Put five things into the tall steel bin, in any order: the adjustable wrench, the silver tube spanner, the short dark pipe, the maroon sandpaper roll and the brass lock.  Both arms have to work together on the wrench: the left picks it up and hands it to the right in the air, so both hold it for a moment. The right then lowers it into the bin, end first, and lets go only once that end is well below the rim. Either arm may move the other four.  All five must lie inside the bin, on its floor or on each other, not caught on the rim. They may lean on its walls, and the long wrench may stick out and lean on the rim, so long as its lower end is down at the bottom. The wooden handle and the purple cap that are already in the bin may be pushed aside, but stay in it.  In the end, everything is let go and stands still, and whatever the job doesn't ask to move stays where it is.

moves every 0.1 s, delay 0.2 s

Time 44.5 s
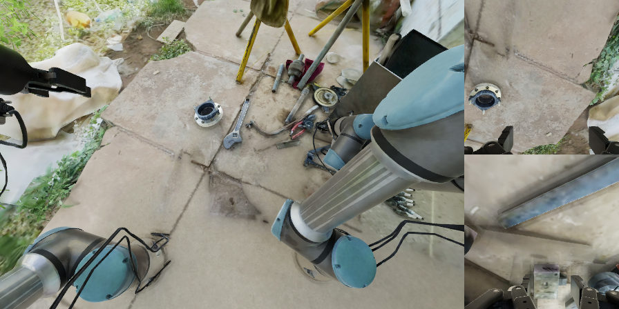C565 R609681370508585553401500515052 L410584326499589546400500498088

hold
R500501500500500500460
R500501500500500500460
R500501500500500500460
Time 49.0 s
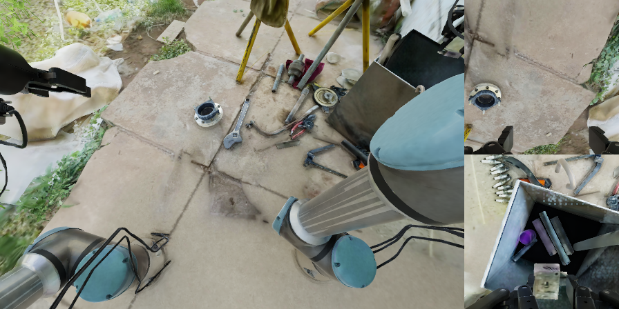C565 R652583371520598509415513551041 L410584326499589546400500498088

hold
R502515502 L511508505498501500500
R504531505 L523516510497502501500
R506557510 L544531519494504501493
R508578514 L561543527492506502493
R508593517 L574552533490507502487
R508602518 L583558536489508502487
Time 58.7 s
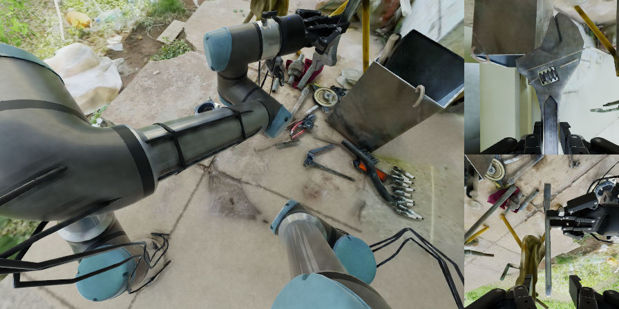C565 R569527359474564572406500465048 L567566368594500535465500594025

R491527527
R491524525
R493519520
R495515515
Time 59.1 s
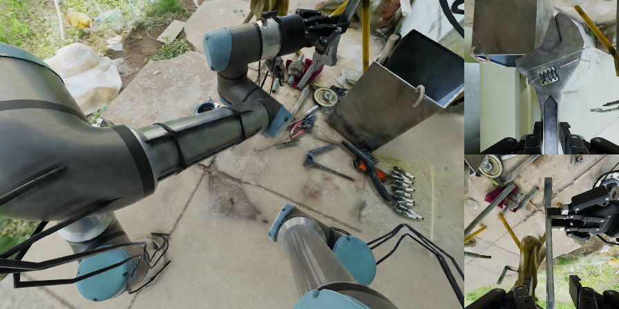C565 R566533365474564572406500465048 L567566368594500535465500594025

R497510510
R498507506
R499504503499500500460
R500503501499500500460
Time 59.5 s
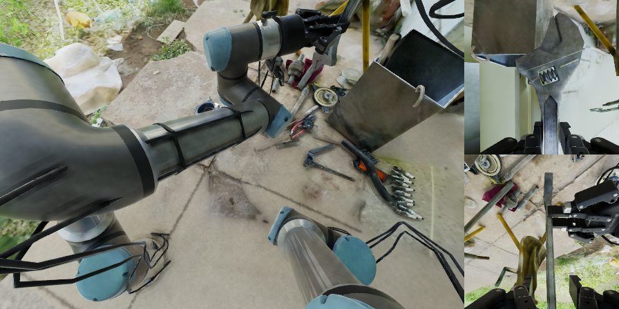C565 R565537369474564572406500465048 L567566368594499535465500594025

R500502501499500500460
hold
R500501501500500500464
R500501501500500500479
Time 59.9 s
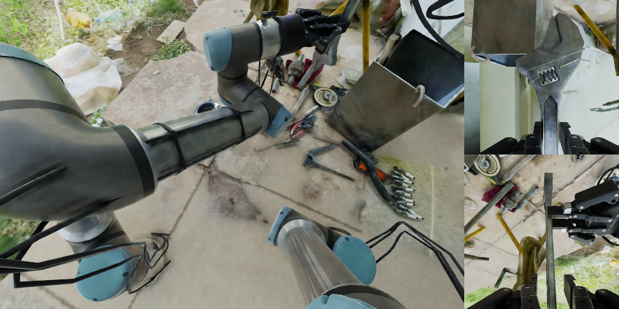C565 R565537369474564572406500466021 L567566368594499535465500594025

R500501501500500500490
R500501501500500500490
R500501501500500500490 L499500500500500501537
L499500500500500501537
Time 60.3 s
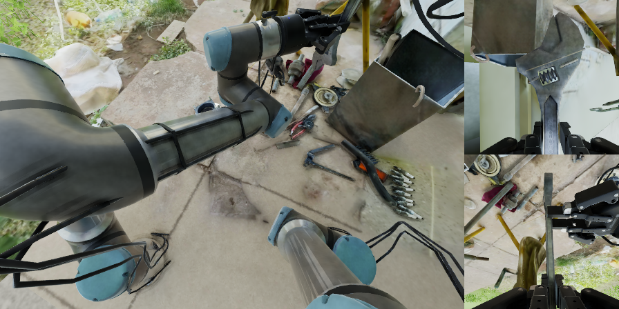C565 R565537369474564572406500466011 L567566368594499535465500594025

L498500499500500501537
L497500499500500500537
R513495493 L486500495499500500530
R526489485501498499490 L474501491499500500515
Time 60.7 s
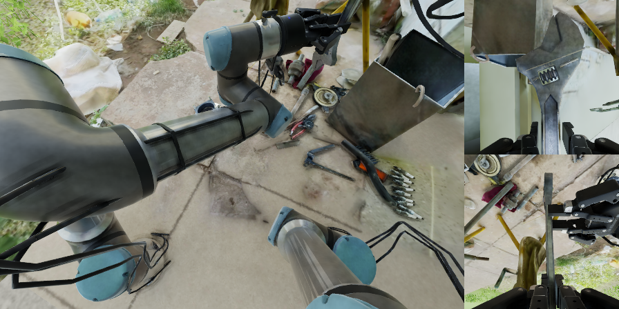C565 R565537369474564572406500466011 L566565368594500535465499594046

R546480474501496499490 L457501486
R561471464503494498490 L443501481
R573466458503493498490 L434501478
R579462454503493499490 L428501475
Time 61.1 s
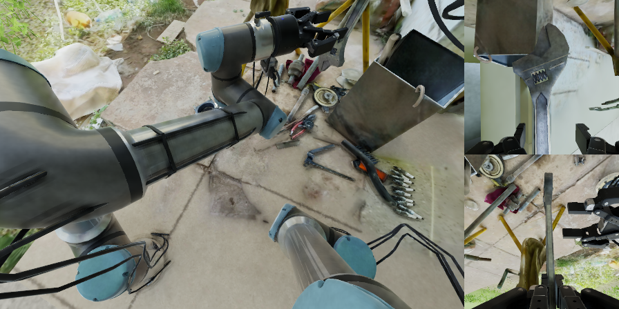C565 R572535366472565571407501464011 L560565365594500535465500594062

R582461452504493499490 L432501476
R583460452504493499490 L437502478
R583464459504493499490 L454502484
R583468467504494499490 L470502490
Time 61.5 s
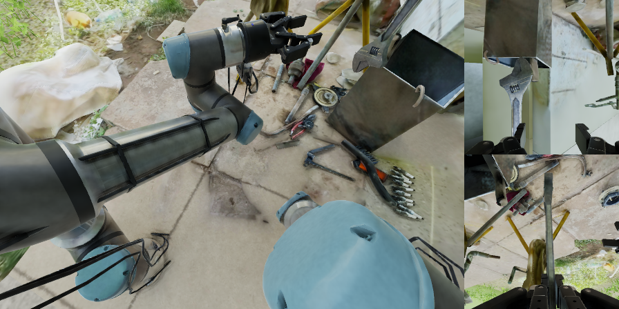C565 R592527355469564570409503458011 L544565359594500535465500594062

R583478485503495499490 L483502495
R583486500503496499490 L491502498
R583498520502497500490 L495501499
R583506536 L497501500
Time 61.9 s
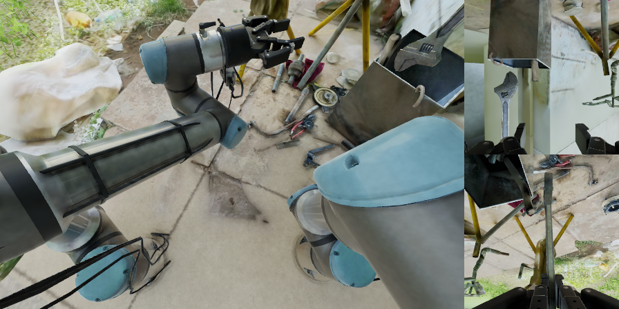C565 R613520349466562570412505453011 L537565356594500535465500594062

R575511543 L499501500
R567513545
R546510534
R529506523
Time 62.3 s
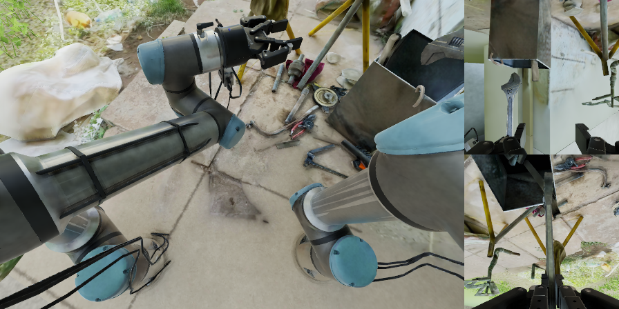C565 R632522358465562570412505452011 L536565356594500535465500594062

R516503513
R507501506
R503499503
hold
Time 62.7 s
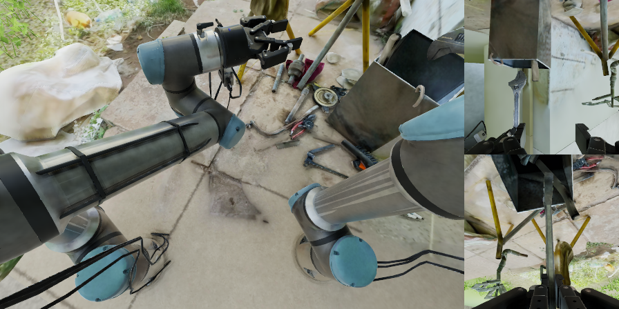C565 R639524363465562570413505452011 L536565356594500535465500594062

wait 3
R496515499501500499490
R493531499501500497490
R488556497501500496490
R484574496501500494490
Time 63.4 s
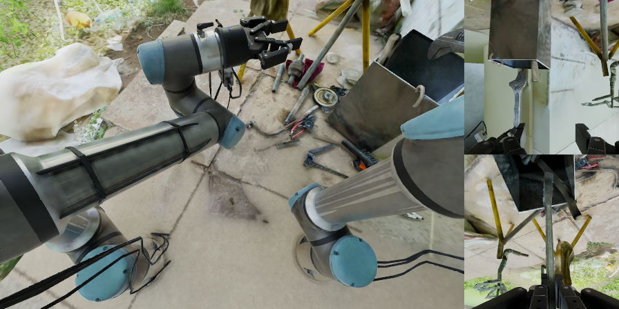C565 R639525364465561571413505452011 L536565356594500535465500594062

R482589495501500494490
R480597495501500493490
R479602495501500493490
R478603495502500493490
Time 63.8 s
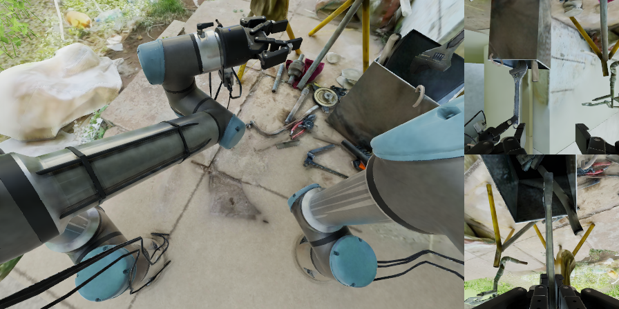C565 R636543363468562571413510452011 L536565356594500535465500594062

R479600495502500493490
R480595495502500494490
R483577495501500495490
R486560496500500497490
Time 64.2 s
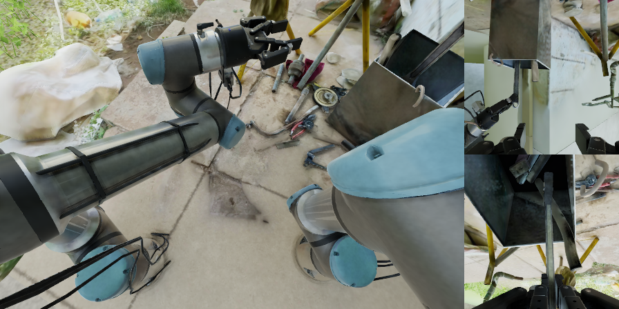C565 R631567362471563572414516452011 L536565356594500535465500594062

R489545497
R492535497
R494525498
R496518498
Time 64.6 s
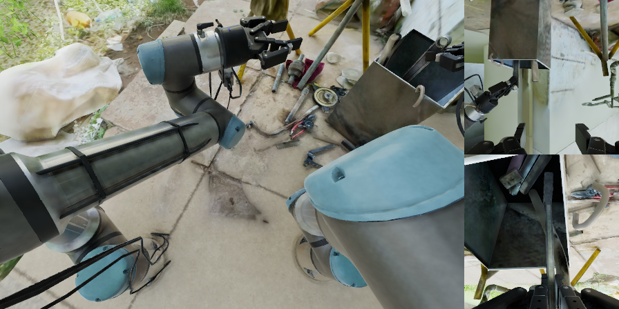C565 R628581361473563573414518452011 L536565356594500535465500594062

R497512499
R498508499
R498506499500500499540
R499505499500500499540
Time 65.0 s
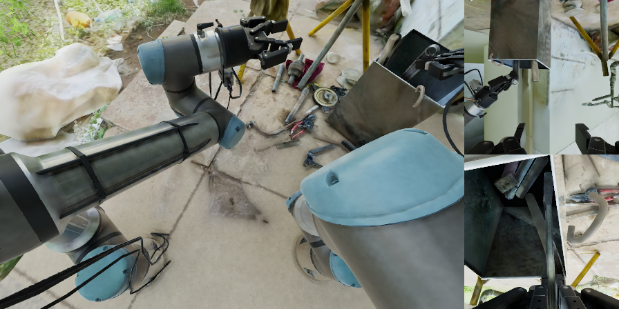C565 R627585361473563573414518452011 L536565356594500535465500594062

R499503499500500499540
R499502499500501500540
R499502499500501500532
R499502499500500500518
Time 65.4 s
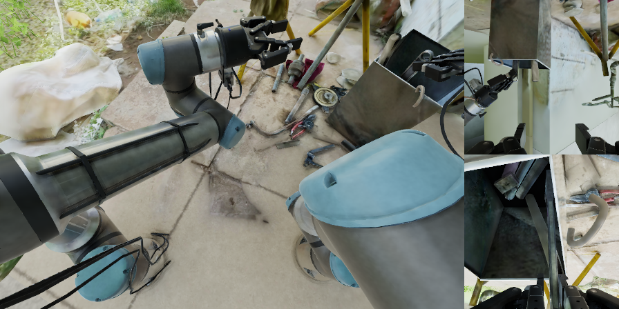C565 R627586361473563573414519452034 L536565356594500535465500594062

R499502499
R499502499
R499502499
R499502499
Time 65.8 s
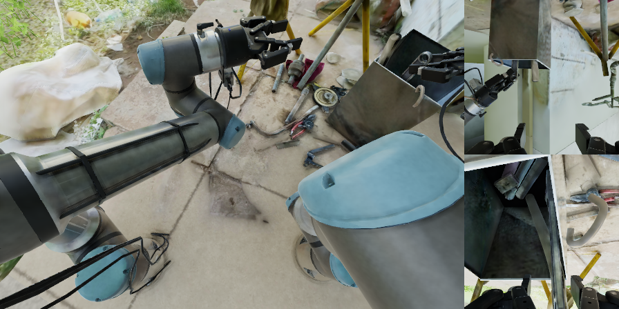C565 R627586361473563573414519452052 L536565356594500535465500594062

R500502499
hold
R503492491
R506482483
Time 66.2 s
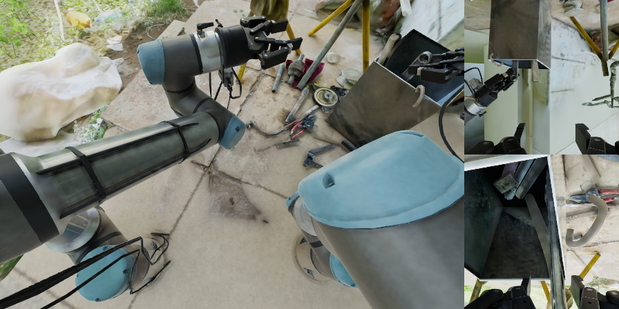C565 R627586361473563573414519452052 L536565356594500535465500594062

R510469472
R513457464
R514442462
R513430462
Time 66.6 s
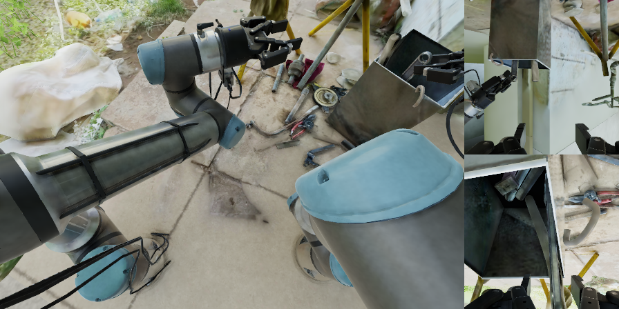C565 R629582357473563573414518452052 L536565356594500535465500594062

R511429469
R508432474
R505450483
R504468489
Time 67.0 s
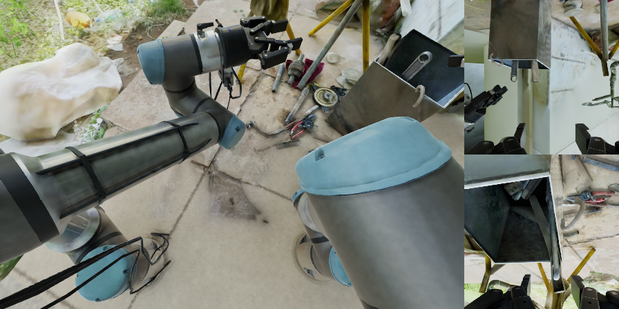C565 R632566348473563573414519452052 L536565356594500535465500594062

R502482494
R502491497
R501496499
R501498499
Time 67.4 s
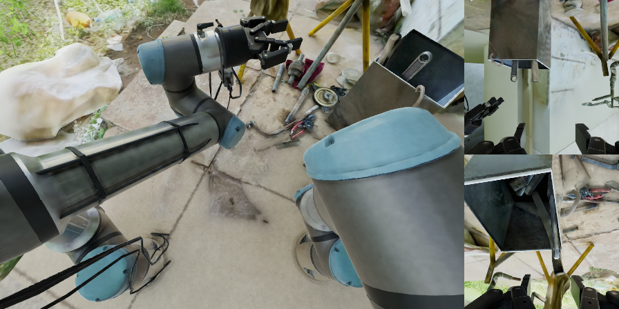C565 R632558346473563573414519452052 L536565356594500535465500594062

hold
hold
hold
hold
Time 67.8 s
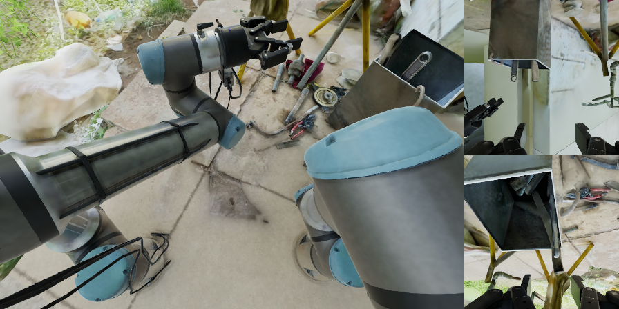C565 R632558346473563573414519452052 L536565356594500535465500594062

hold
hold
hold
hold
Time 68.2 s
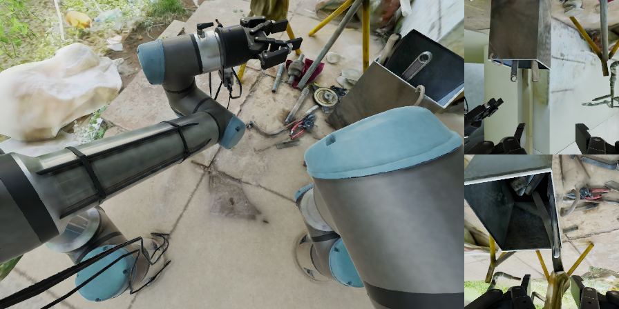C565 R632558345473563573414519452052 L536565356594500535465500594062

hold
hold
hold
hold
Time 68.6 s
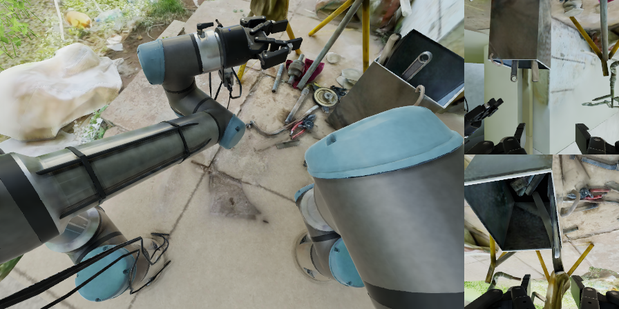C565 R633558345473563573414519452052 L536565356594500535465500594062

hold
hold
hold
hold
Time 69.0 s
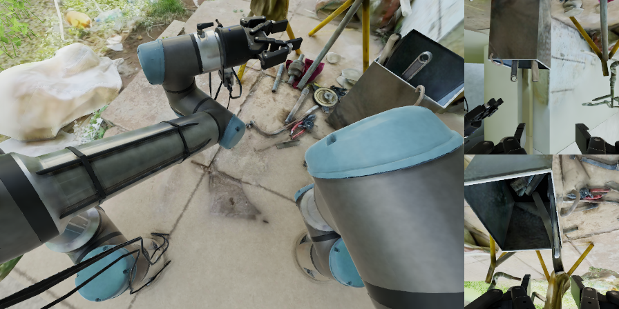C565 R633558345473563573414519452052 L536565356594500535465500594062

done
